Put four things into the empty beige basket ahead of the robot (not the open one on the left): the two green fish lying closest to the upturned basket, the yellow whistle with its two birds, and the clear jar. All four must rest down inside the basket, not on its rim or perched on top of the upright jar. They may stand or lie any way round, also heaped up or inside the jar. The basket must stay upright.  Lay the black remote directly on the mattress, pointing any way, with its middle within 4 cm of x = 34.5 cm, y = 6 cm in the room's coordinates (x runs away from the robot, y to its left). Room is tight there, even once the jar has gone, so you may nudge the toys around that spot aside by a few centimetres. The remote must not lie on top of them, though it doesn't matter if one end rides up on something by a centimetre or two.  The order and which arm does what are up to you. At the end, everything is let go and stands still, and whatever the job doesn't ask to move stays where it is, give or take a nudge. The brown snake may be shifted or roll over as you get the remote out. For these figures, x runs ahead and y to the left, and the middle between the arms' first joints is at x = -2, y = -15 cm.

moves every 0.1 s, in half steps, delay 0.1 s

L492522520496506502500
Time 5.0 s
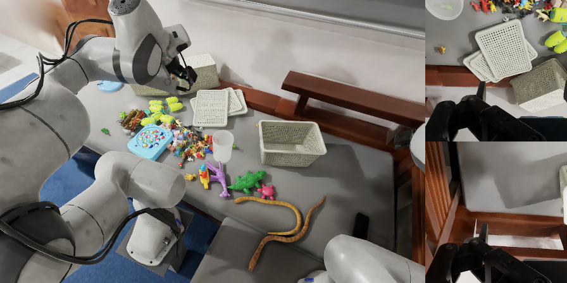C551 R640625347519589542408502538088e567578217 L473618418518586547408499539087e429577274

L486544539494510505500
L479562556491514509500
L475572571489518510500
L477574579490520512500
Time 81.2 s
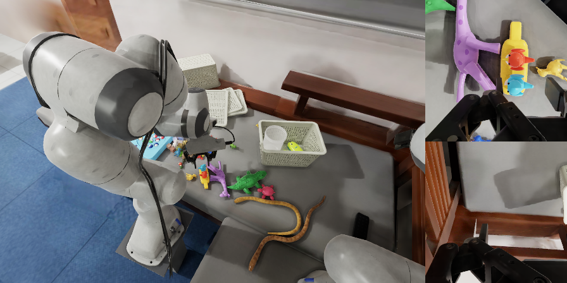C551 R640625347519589542408502538088e567578217 L489703383504598479402499479052e458551325

L522568478496504496500
L523560479494504496500
L522552482495506498500
L522536487495506498500
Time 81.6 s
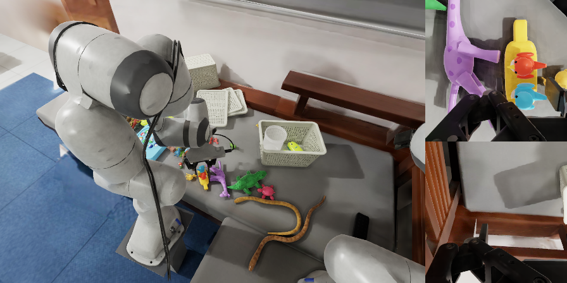C551 R640625347519589542408502538088e567578217 L489711380504597478402499478052e460551334

L522522491496506497500
L522516491496506497500
L521516489496506497500
L521512489495506498460
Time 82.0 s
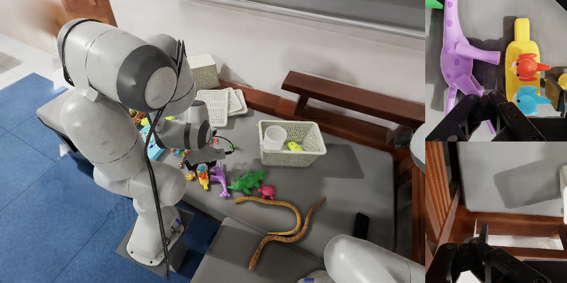C551 R640625347519589542408502538088e567578217 L489712381504598479402500479053e461551337

L519510488495504498460
L519510488495504498460
L519510488495504498460
L518502487495504498460
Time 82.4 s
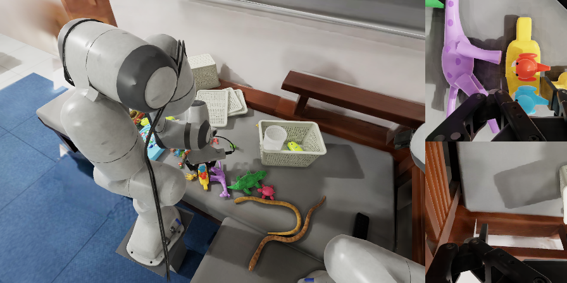C551 R640625347519589542408502538088e567578217 L489712381504598479402500479042e461551337

L518496487495504498460
L515464486495504498490
L514434484495504498490
L512414485495504498490
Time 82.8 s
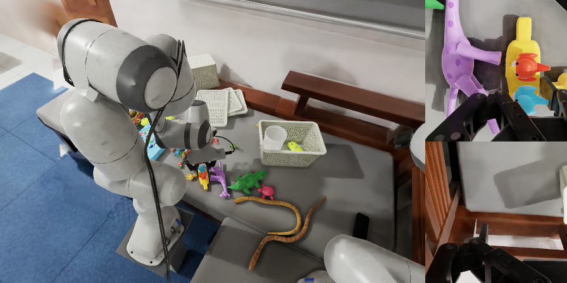C551 R640625347519589542408502538088e567578217 L490711380504597477402500479042e460551333

L511404490
L505424493
L503450492
L499472489
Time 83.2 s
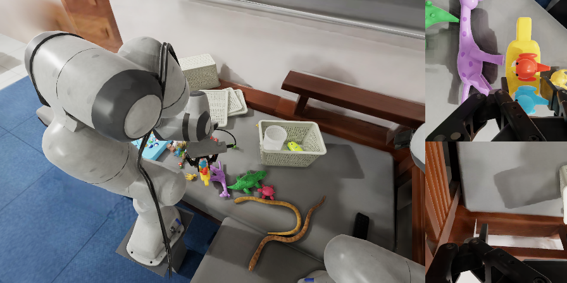C551 R640625347519589542408502538088e567578217 L491700380506597478402501480042e457551321

L500486487
L502492486
L503492487495502503490
L505492488
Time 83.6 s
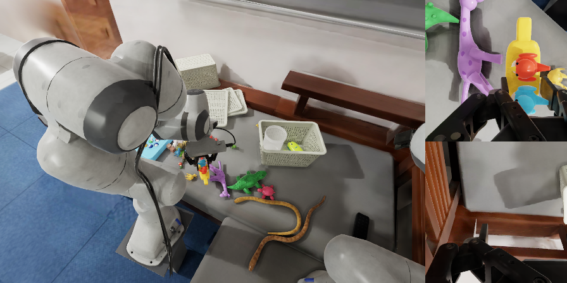C551 R640625347519589542408502538088e567578217 L490700380506597479402501480042e456551318

L506490490
L506490490
L506490490
L506490490
L506490490
L507490492
L509492495
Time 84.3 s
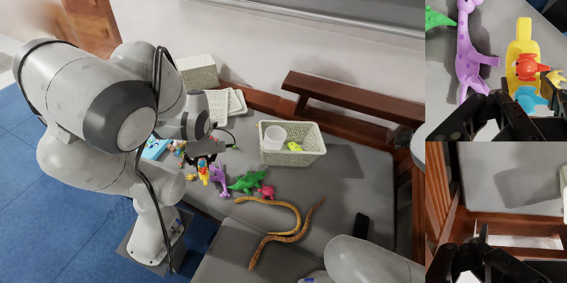C551 R640625347519589542408502538088e567578217 L490699379505597477402500480042e456551317

L509494500
L507496501
L507498501
L507498501
L507498501
L507498501
L507498501
L506498499
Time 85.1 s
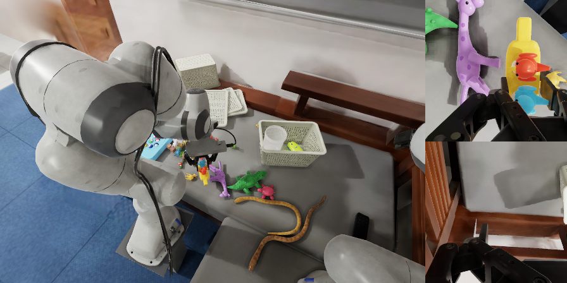C551 R640625347519589542408502538088e567578217 L490699379504597477402500480042e455552316

L504500500
hold
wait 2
L523466506500496500490
L544432511503492501490
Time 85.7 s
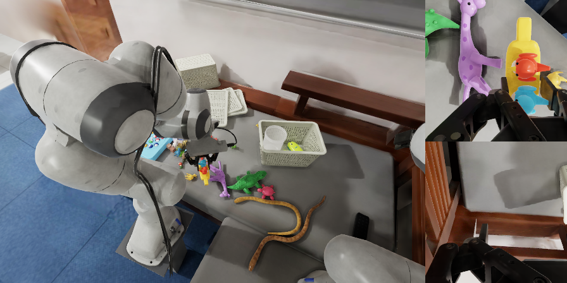C551 R640625347519589542408502538088e567578217 L491698379505597476402500480042e455552315

L569414521505488502490
L582412526508486503490
L587424526509484504490
L583438523509484504490
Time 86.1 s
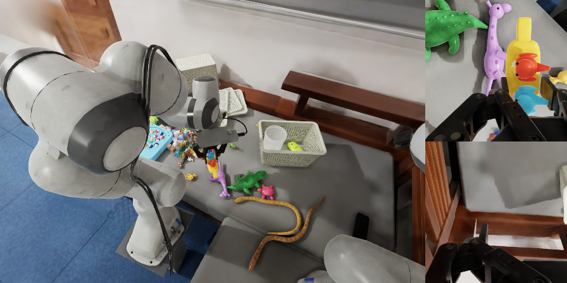C551 R640625347519589542408502538088e567578217 L502686382506598479404500473042e454553311

L564460517506488504490
L564464519504488503490
L566464520504488503490
L559472519502490504490
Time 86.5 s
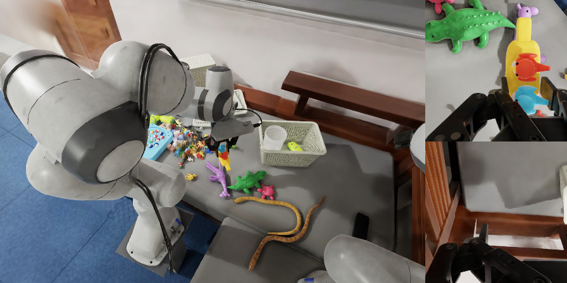C551 R640625347519589542408502538088e567578217 L511679385506598482405500467042e454553309

L566470520502490504490
L574468523502488504490
L564476521501490502490
L570472523502488504490
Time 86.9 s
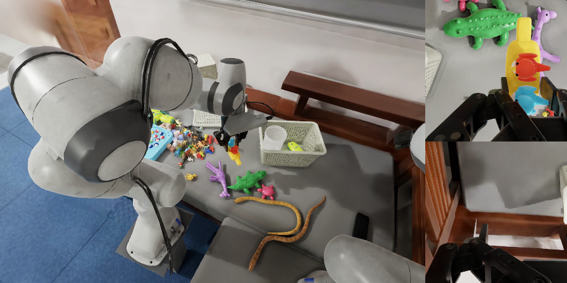C551 R640625347519589542408502538088e567578217 L522672387506599486408500461042e456553311

L573470526500486504490
L562476525499488503490
L568472528499488503490
L572470531501488502490
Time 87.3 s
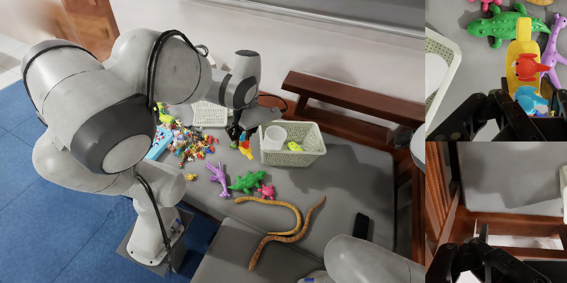C551 R640625347519589542408502538088e567578217 L531667390505599488410499456042e458552314

L563476527501490502490
L570472527501488502490
L575468529499488503490
L564474526499490503490
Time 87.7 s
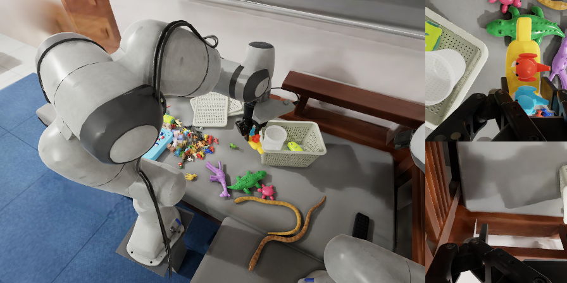C551 R640625347519589542408502538088e567578217 L540662393504599491413499450042e460552318

L573472528499488503490
L578470530501488502490
L567476527499490503490
L574472527498488501490
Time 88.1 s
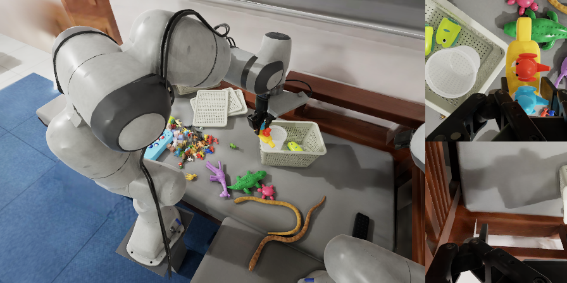C551 R640625347519589542408502538088e567578217 L549656395503600494416499445042e463551324

L578468530498488501490
L570474527498490501490
L577470528500490500490
L582468530500488500490
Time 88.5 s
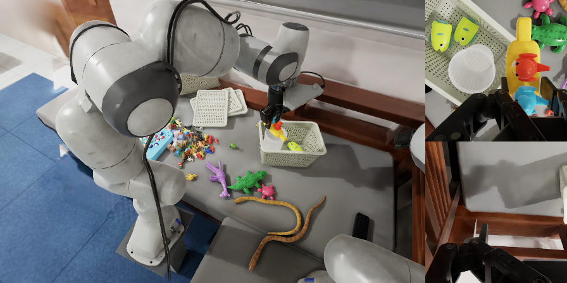C551 R640625347519589542408502538088e567578217 L557651398502600495419499441042e465552329

L572474527497490499490
L578470526497488499490
L583468527497488499490
L575474525497490499490
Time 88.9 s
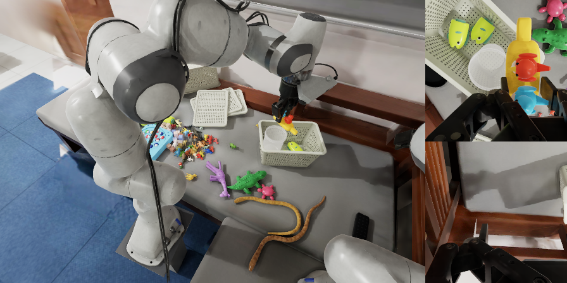C551 R640625347519589542408502538088e567578217 L566646401501600498423500436042e468552337

L586474524497490499490
L593474525497488499490
L579482519496492500490
L583506519495492498490
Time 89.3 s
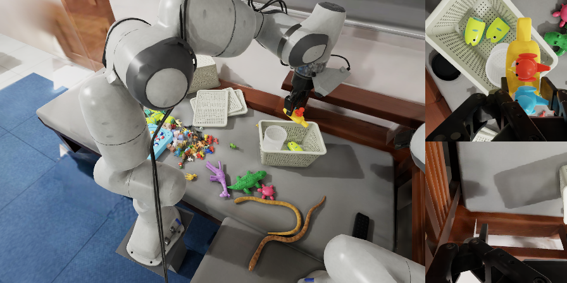C551 R640625347519589542408502538088e567578217 L576640405500600501428501430042e472555347

L587530521495490498490
L581560519496490497490
L575582516495494498490
L561598514495496498490
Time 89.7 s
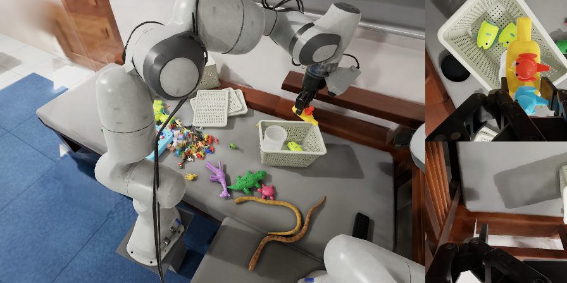C551 R640625347519589542408502538088e567578217 L584645407498600502432500427042e477560356

L555604515496500496490
L552604514496500493490
L545602513498502492490
L540602509498502492490
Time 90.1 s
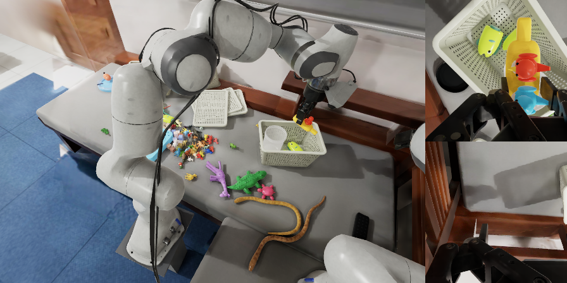C551 R640625347519589542408502538088e567578217 L589660409497600501433498426042e483565364

L535602507498502492490
L529606503499502494490
L523608502499502494490
L522608500501502493490
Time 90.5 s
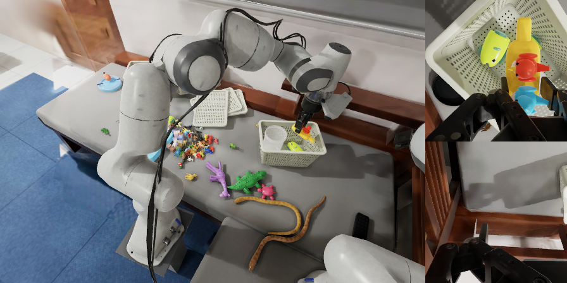C551 R640625347519589542408502538088e567578217 L591674410497600500433498426042e487570369

L520602499500502491490
L518592500500502491490
L515578499499500494490
L513564500499500494490
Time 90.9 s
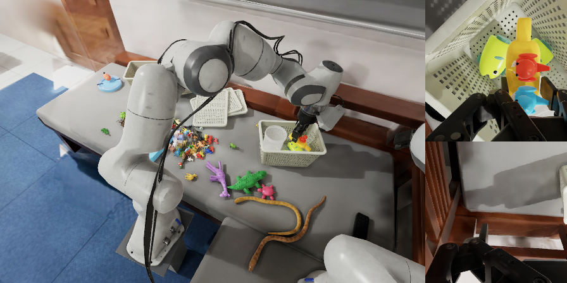C551 R640625347519589542408502538088e567578217 L591688410497600500433498426042e490574372

L515552499501500493490
L516538501500502491490
L515532499501502493490
L513530498501502493490
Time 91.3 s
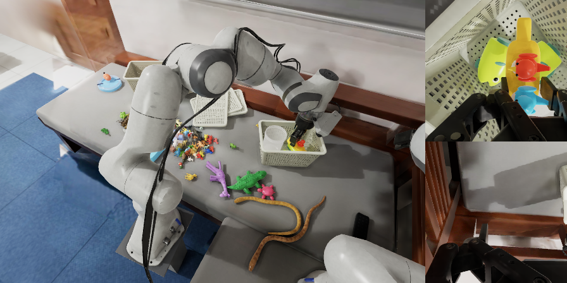C551 R640625347519589542408502538088e567578217 L592693410497600500433498426042e492577374

L513528498501502493490
L514530497501502493490
L513530498500502491490
L513528498498500492490
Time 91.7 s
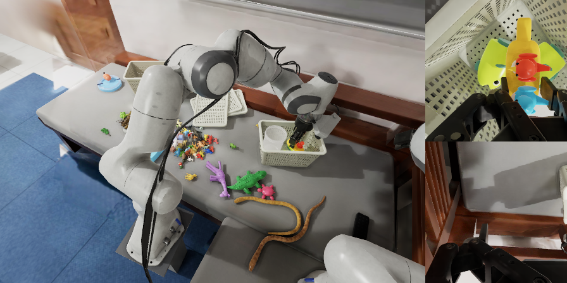C551 R640625347519589542408502538088e567578217 L592696410497600500432498426042e493578374

L513526498498500492490
L513520498499500494490
L513516498501502493490
L514512497501502493490
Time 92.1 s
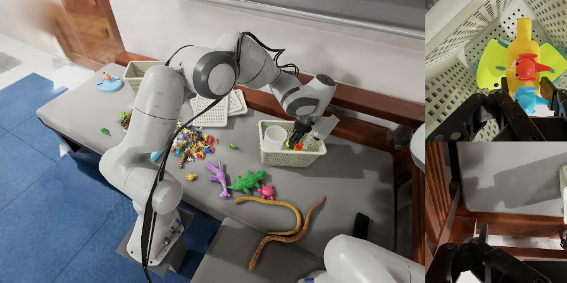C551 R640625347519589542408502538088e567578217 L592698410497600500433498426042e493578375

L514510497501502493490
L514510497501502493514
L513510498501500493509
L513508498500500491509
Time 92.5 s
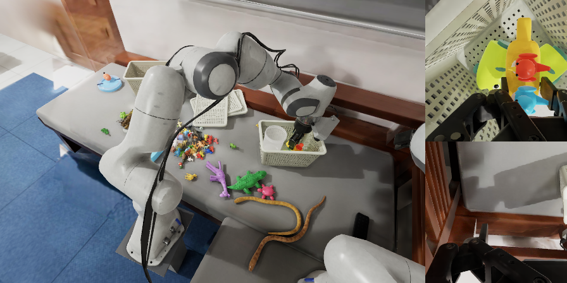C551 R640625347519589542408502538088e567578217 L592698410497600500433498426047e494579375

L513508498498500492500
L511508499499502494500
L511510499499502494500
L511510499499502494500
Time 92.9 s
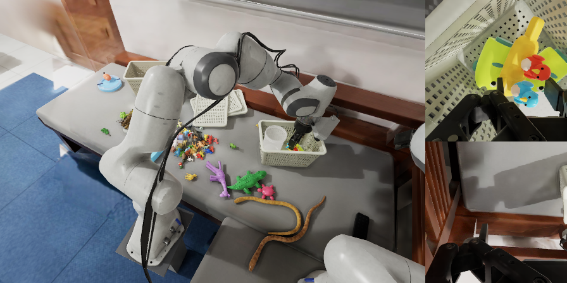C551 R640625347519589542408502538088e567578217 L592698410497600500433498426051e494579375

L511510499499502494500
L510508497499502494500
L510508497499502494500
L510508497499502494500
L510508497499502494500
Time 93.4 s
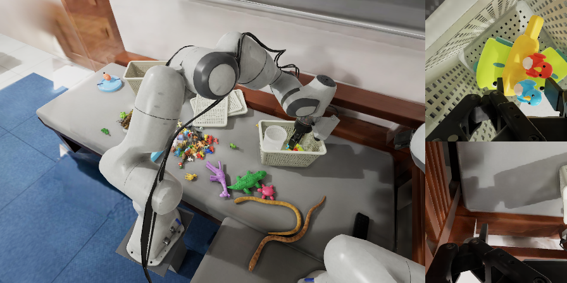C551 R640625347519589542408502538088e567578217 L592698410497600500433499426051e494579375

L507510496499502494500
L507510496
L507510496
L507508496
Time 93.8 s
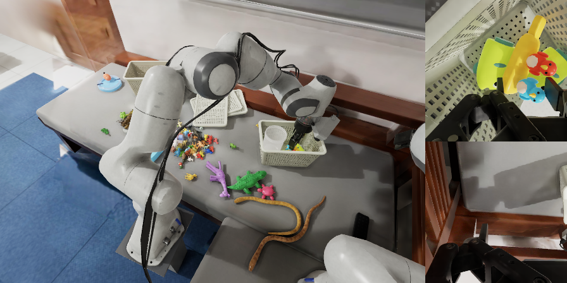C551 R640625347519589542408502538088e567578217 L593698410498600501433499426051e494579375

L507508496
L505508497
L505508497
L505508497
L504506498
